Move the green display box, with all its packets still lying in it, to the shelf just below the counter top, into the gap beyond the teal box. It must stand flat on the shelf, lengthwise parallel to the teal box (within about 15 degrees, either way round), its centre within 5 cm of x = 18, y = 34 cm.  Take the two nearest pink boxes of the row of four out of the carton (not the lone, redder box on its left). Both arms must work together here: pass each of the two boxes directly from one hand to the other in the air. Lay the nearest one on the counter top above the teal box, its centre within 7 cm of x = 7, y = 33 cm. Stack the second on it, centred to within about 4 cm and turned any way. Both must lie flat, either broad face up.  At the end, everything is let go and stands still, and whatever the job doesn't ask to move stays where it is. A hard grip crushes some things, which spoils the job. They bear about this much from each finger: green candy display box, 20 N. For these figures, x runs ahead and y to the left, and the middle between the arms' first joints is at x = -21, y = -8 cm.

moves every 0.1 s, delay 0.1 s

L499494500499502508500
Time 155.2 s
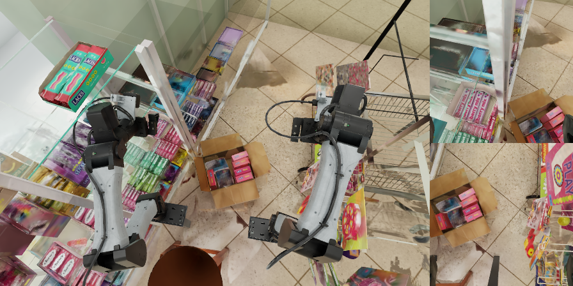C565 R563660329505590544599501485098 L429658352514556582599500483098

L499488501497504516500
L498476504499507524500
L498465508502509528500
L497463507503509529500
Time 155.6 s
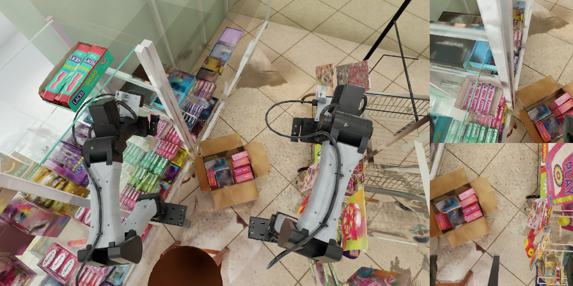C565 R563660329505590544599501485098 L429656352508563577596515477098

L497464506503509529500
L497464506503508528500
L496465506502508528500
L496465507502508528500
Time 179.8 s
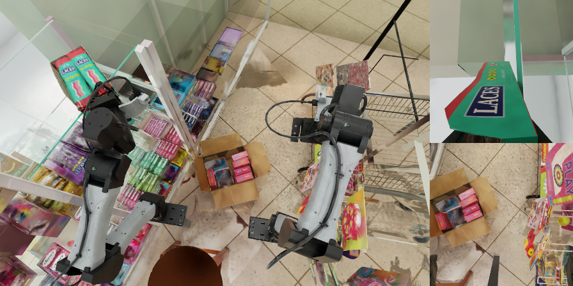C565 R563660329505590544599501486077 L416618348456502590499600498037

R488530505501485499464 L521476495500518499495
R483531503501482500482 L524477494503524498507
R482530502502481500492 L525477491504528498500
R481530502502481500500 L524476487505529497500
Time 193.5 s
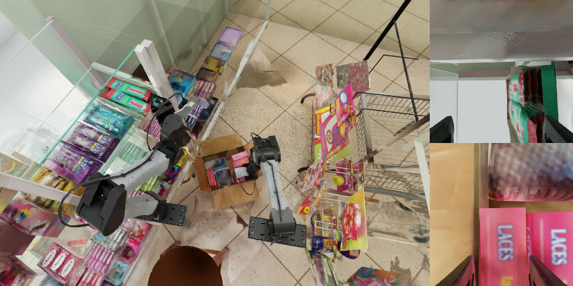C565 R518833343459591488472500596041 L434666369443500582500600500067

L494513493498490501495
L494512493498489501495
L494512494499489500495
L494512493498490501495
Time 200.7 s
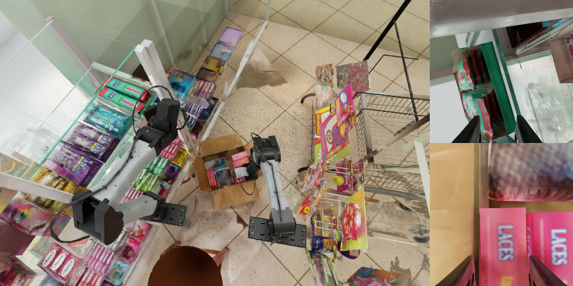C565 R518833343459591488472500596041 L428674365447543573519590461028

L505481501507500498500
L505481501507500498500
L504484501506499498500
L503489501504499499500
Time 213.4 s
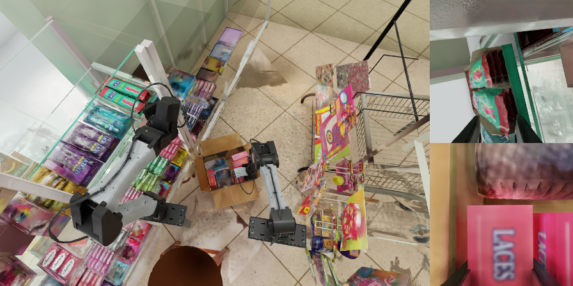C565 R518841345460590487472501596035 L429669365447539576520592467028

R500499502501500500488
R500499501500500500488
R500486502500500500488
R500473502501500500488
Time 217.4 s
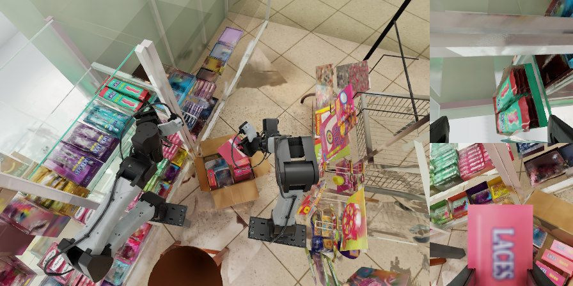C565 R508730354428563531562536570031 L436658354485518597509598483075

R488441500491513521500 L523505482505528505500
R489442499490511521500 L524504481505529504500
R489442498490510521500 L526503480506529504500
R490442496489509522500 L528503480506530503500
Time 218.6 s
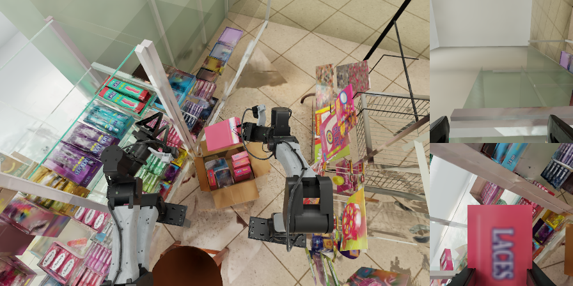C565 R505690353417537543551582527031 L452650340557501582499600500075

R498427496492500523500 L526489487500526500500
R498427495493500523500 L522490488499523500500
R498426495493500523500 L519491489499521500500
R499426493492500522500 L516491490500519500500
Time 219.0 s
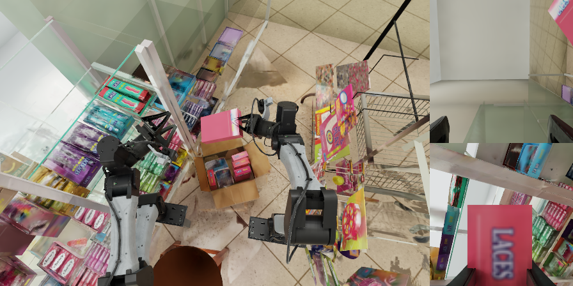C565 R505675352414525545535592516031 L459647337575501567499600500075

R499428492491499522500 L514492491500517500500
R500443493495498516500 L510495493499512500500
R500448492494498515500 L508496494499509500500
R500452492495498513500 L507496494500508500500
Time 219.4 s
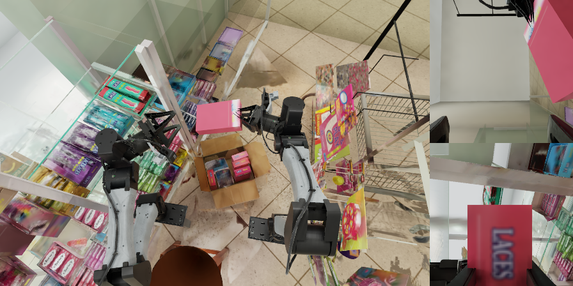C565 R505663352412514545519598506031 L462645336582501557499600500075

R500451492497499512500 L507497495500508500500
R500455492499499510500 L505498496500507500500
R501458493501499508500 L505498496500506500500
R501461494501498507500 L504497496500505500500
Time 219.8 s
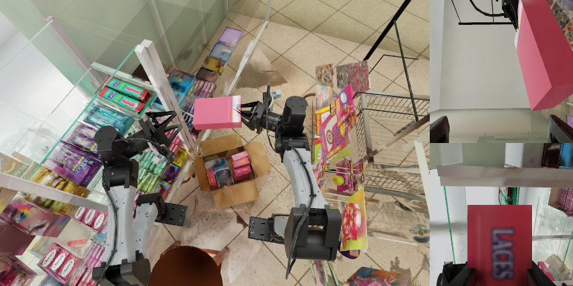C565 R505656351412508546509600498031 L463644335585501552499600499075

R501463494502498506500 L504497497500504500500
R501463494504498505500 L504497498500504500500
R501463493505499504500 L504498498500504499500
R501462493505499504500 L504498497500504499500
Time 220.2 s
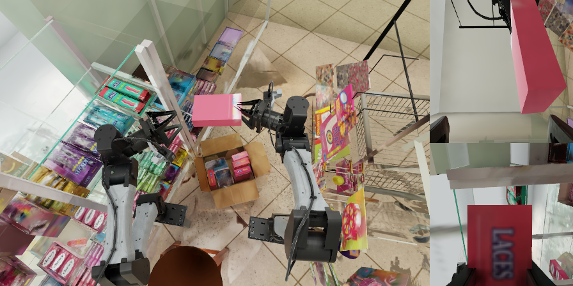C565 R505653351412506546503600493031 L463643335586500551499600501075

R502462494506499504500 L504500497498504499500
R502464495507499503500 L504501497497504499500
R502469495506499502500 L504501498497504499500
R501471495507499501500 L503501498497503499500
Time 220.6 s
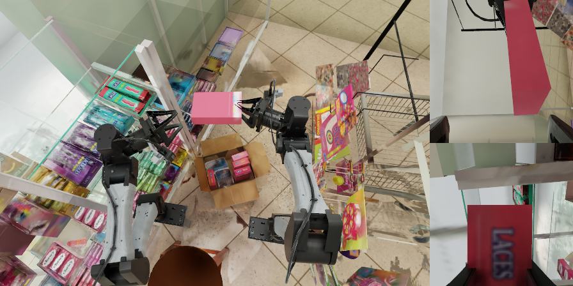C565 R505651350412504547500600492031 L464643335587500549499600501075

R501472495508499500500 L503500497498503499500
R501472495508499500500 L503499497498502499500
R501472495509499500500 L502499498
R501472495509499500500
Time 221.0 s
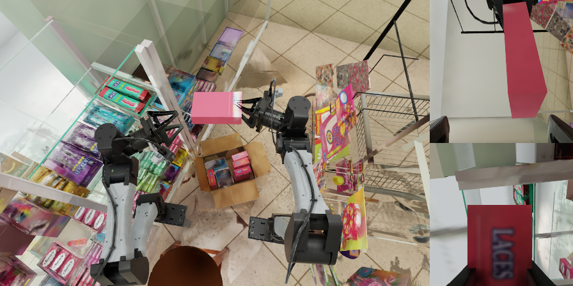C565 R505649350412503547500600492031 L464643335588500548500600501075

R501477495507499500500
R501486497504499500500
R500496499
hold
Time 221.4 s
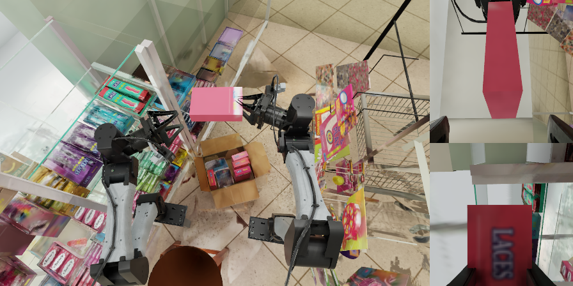C565 R505643349411500546500600499031 L464643335588500548500600500075

R500502501
R500502501
R500502501
R500502501
R500502501
R500502501
R500502501
R501502501
R500502501
R500502501
R500502501
R500502501
R500502501
R500502501
hold
L509500506501501501500
L518500512
L514501513
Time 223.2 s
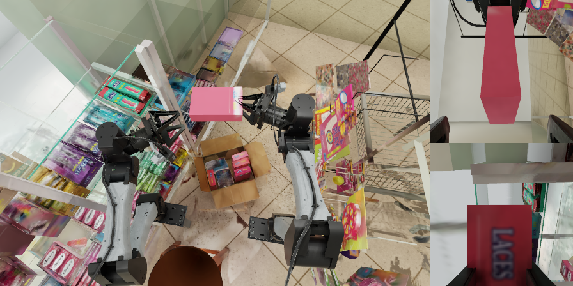C565 R505643349411500546500600499031 L468643335590501543500600498075

L511500515503496501500
L511497513504496501500
L512497513504496500500
L509497512504496500500
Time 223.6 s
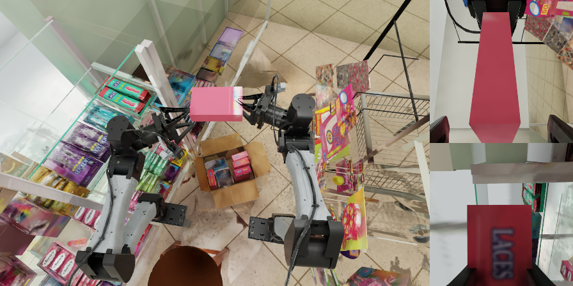C565 R505643349411500546500600499031 L474644338591501542500600498075

L507498511503496500500
L506499509502496500500
L505497508502496500500
L505496507503497500500
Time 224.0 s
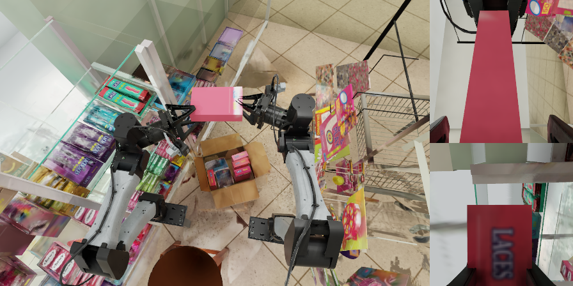C565 R505643349411500546500600499031 L477645340591502542499600497075

L504495507503497500500
L502496505503498500494
L501496502503498500494
L500495501503498500488
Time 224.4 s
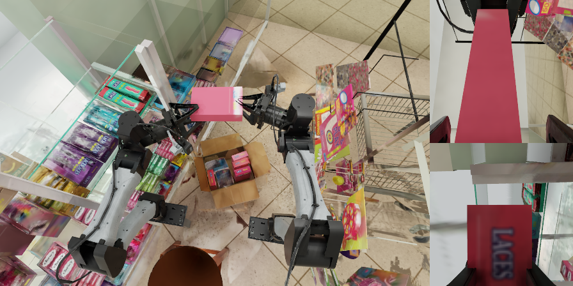C565 R505643349411500546500600499031 L478645341591502542499600497070

L499495501503498500488
L498495501503498500488
L498496501503498500488
L498496501503498500488
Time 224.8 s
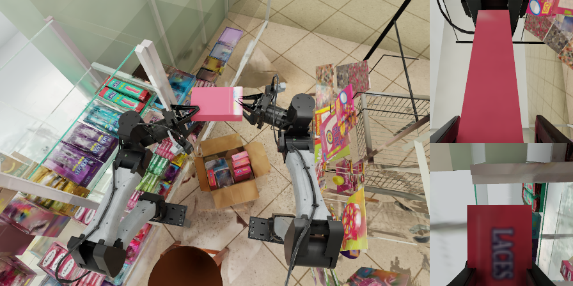C565 R505643349411500546500600499031 L479644341590502543499600497051

L498496501503499500488
L499497501503499500488
L499498500502499500488
L499500500501500500492
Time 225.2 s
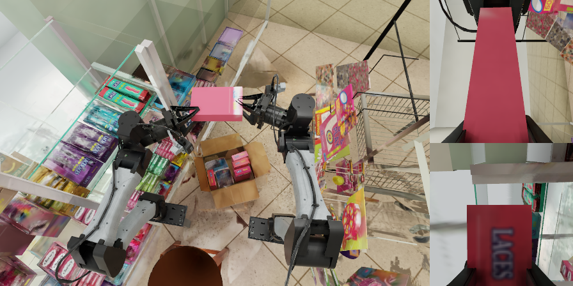C565 R505643349411500546500600499031 L478644341590501543499600499036

L499501501500500500493
L499501501500500500494
L500501500500500500494
R500501499500499500519 L500501498500501500504
R501501498500499500519 L500502498
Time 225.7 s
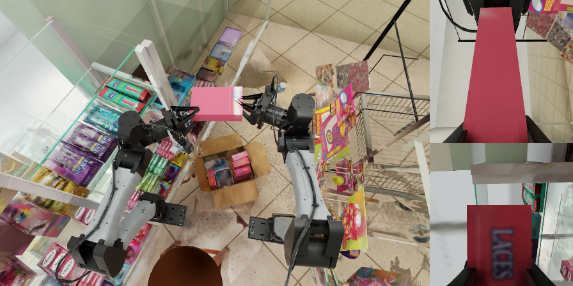C565 R506643349411500546500600499038 L478644341590501544499600499036

R509502494500499499511 L486499501499500500500
R517503489 L472495505498498500500
R515503489 L474494504
R512512488504497495500 L483480507501495500500
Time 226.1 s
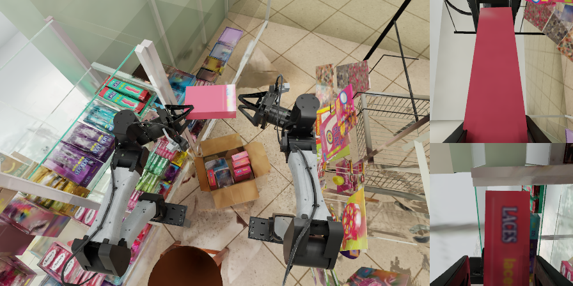C565 R510643349412500547500600498049 L471645345587503549499600495036

R510523489507496491500 L488468512502490500500
R509522492508497491500 L490470512503489500500
R502527496513496488500 L485468517504484500500
R498535500515496485500 L483468520502481500500
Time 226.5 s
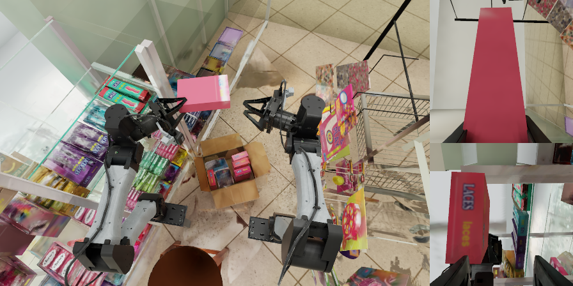C565 R512649347411506545507600501049 L469639348583504556499600495036

R496543504516495482500 L479461522502478500500
R495548506517495481500 L476457522503477501500
R494546508519496480500 L474457518504476501500
R493545508520496480500 L472458515504476501500
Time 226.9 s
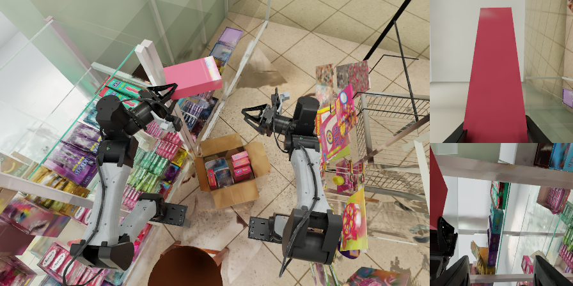C565 R512662348411515543522597512049 L462628355568506573499600493036

R493549508518496480500 L470460510504475500500
R493552508515496480500 L467460506504474500500
R493552507514496480500 L465463503504473500500
R493552506514495480500 L463464501504473500500
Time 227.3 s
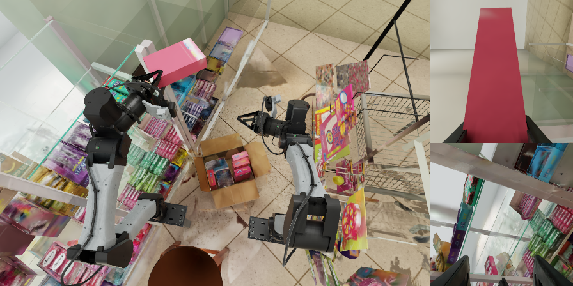C565 R510676351413525543538588527049 L453619358547507588498600493036

R494552505514495480500 L461467500504472500500
R495552505514494480500 L459470498504472500500
R495551505514493481500 L458474495504471500500
R495552504514492481500 L457477493505471500500
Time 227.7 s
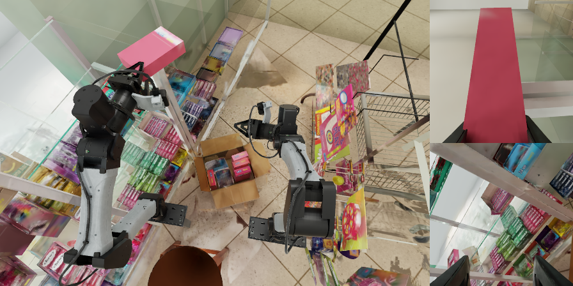C565 R508691354417535542552576539049 L442612358522507597498600493036

R496553503513491482500 L457481490505471500500
R496553501512491482500 L456484487504471500500
R497537499509493487500 L468485486504479499500
R497537498508492488500 L467484482505479499500
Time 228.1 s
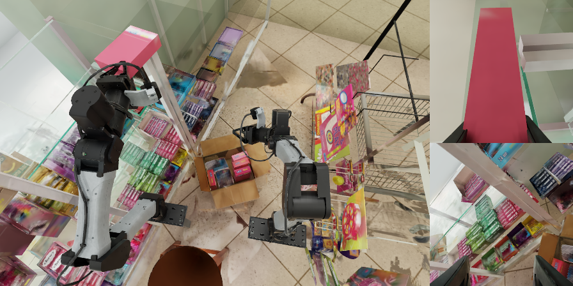C565 R507706355420544541560562551049 L431612358495507600498600493036

R497540499509490487500 L466486477505478499500
R497535497506491490500 L473487480505483499500
R497537497507490489500 L471489477505481499500
R498538498509489488500 L469492475503480499500
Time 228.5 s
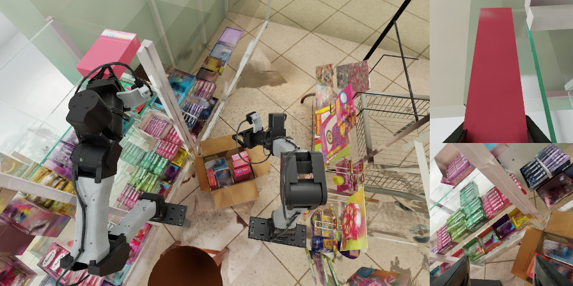C565 R507715356422549539562552559049 L423610353477504597498600495036

R497532497506490490500 L475495480502484499500
R498535497507489490500 L474495478503482499500
R498536499509487489500 L473494475504481499500
R498530500507489491500 L478496480503485499500
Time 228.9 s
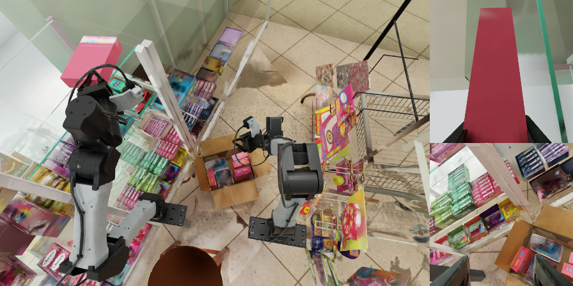C565 R508727355424555534561543566049 L415609347460503592499600496036

R498530502508487491500 L484512485503489499500
R498530506510485490500 L490527489502493499500
R499539504510482489500 L495534496499496500500
R500544500509481488500 L499530500
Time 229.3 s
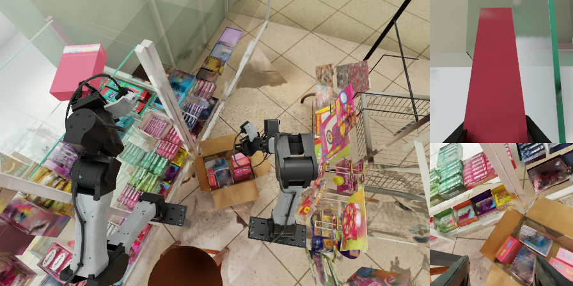C565 R508739355426561528556534575049 L411614342451501587499600499036

R501543500509479489500 L501516500
R502542501509478489500 L501507499
R502542501510477489500 L500502499501500499527
R503542501510477490500 L500502499501500499527
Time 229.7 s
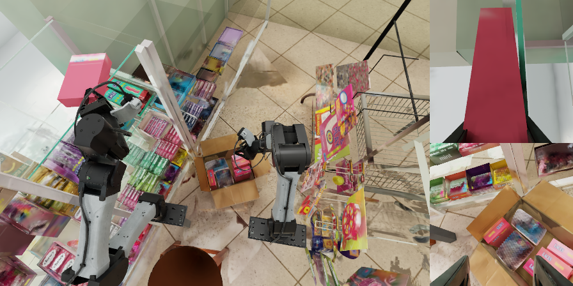C565 R510753354428568517544525586049 L411617342451501587499600498048

R504542500509477490500 L506503497500503500514
R504543500509477490500 L513503495500506500500
R504543500509477490500 L516504495499507500500
R504544499508477490500 L516506496498506500500
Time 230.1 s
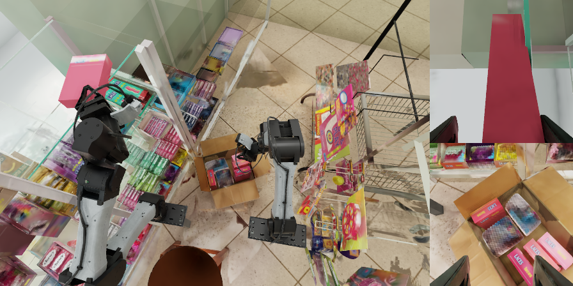C565 R512767355433574508528516595049 L414616340456499590500600501062

R504544498507477490500 L514507497497505500500
R504545497507477490500 L512506496497505500500
R504545497507477490500 L509504495498504500500
R504546496506477490500 L509502495499504500500
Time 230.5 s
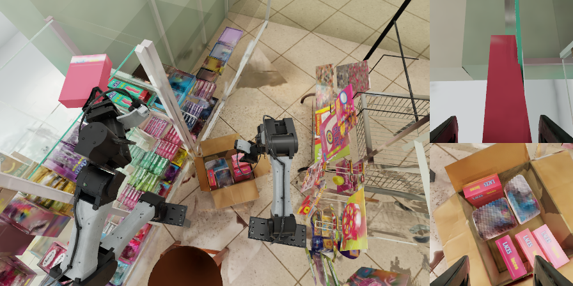C565 R514781355441581500510508599049 L419617340463501593499600499062

R504546495505478490500 L508501495500503500500
R505546495505478490500 L508501495499503500500
R505546494504479491500 L506502495499502500500
R504546495504479491500 L505502496499502500500
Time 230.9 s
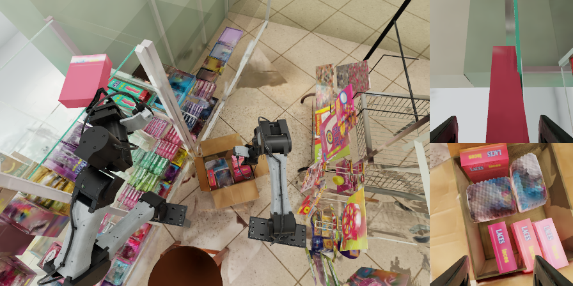C565 R516795355450586493491502600049 L423617339467500595499600499062

R503544494503483493500 L504501495499502500500
R502542493502485494500 L505501496499502500500
R501539493500489496500 L504500497
R500536493500492497500 L501500498
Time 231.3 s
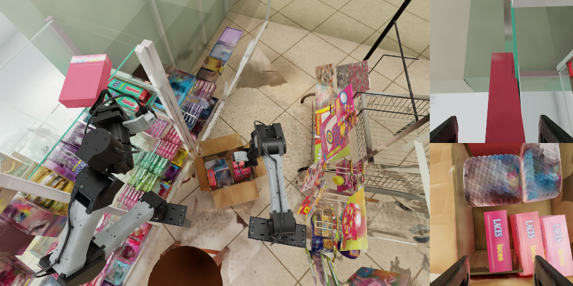C565 R517809356457590491478500597049 L425617338470501596499600499062

R499532493499494498500 L498500498
R498530492499495499500 L498500498
R497527494499496500500
R497525493498497500500
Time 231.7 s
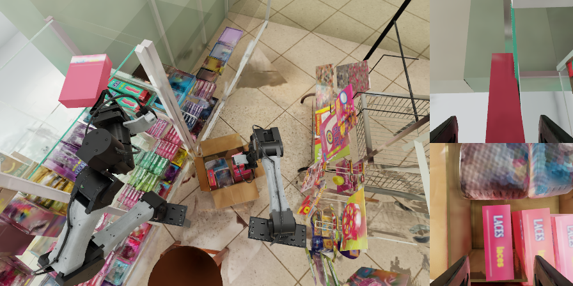C565 R518818355459591490475500597049 L425617338470501595499600499062

R497523493498497500500
R497522493498497500500
R497520491498497500500
R497519491498497500500
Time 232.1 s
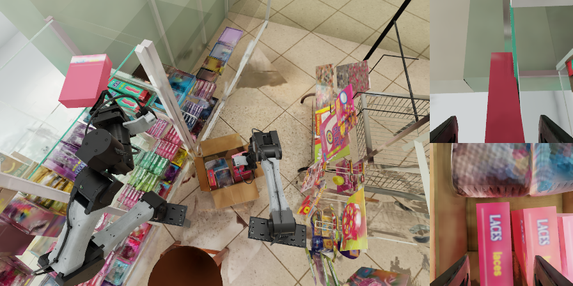C565 R518824356459591490475499597049 L424617337470501595499600499062

R497517490497497500500
R497516491497497500500
R496512491498497500500
R496511491498497500500
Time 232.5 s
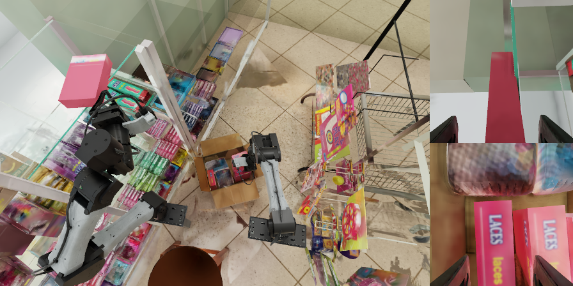C565 R518828356459591490474499597049 L424617337470501595499600499062

R496512491498497500500
R497511492498498500500
R497511490498498500500
R497511490497498500500
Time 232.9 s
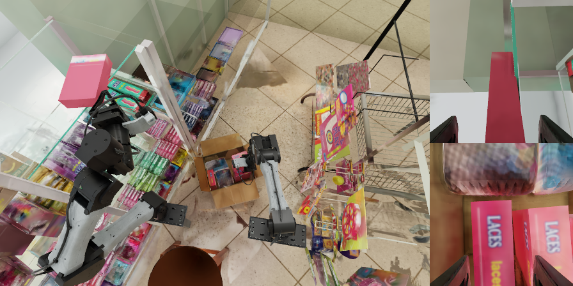C565 R517830356459591490474499597049 L424617337470501595499600499062

R497510491498498500500
R497507492498498500500
R497506491498498500500
R497506491498498500500
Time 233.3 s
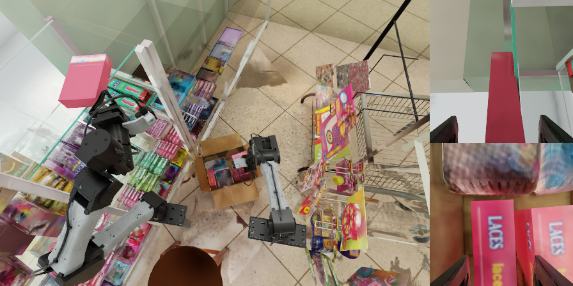C565 R517831356459591490474499597049 L424617337470501595499600499062

R497506491498498500500
R497505491498498500500
R498504492498498501500
R499502495
R499501498
hold
